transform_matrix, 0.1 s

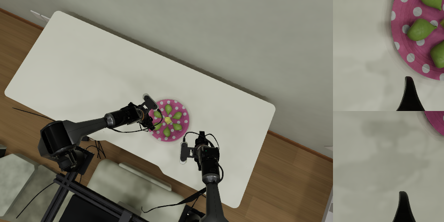R 294 -183 158, 8 4 -100, 91 41 9, 46. L 318 106 125, 17 -9 -98, -34 -94 2, 43. Camera 234 -54 1097, 16 8 -98, 46 -89 0
right matrix: -0.413 0.907 0.081 0.294 0.911 0.411 0.044 -0.183 0.007 0.092 -0.996 0.158; gripper: 0.046
left matrix: 0.924 -0.340 0.173 0.318 -0.330 -0.940 -0.089 0.106 0.193 0.025 -0.981 0.125; gripper: 0.043

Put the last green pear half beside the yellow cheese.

right matrix: -0.414 0.907 0.079 0.294 0.910 0.412 0.043 -0.183 0.007 0.090 -0.996 0.158
left matrix: 0.986 -0.114 0.119 0.307 -0.106 -0.992 -0.070 0.172 0.126 0.056 -0.990 0.148
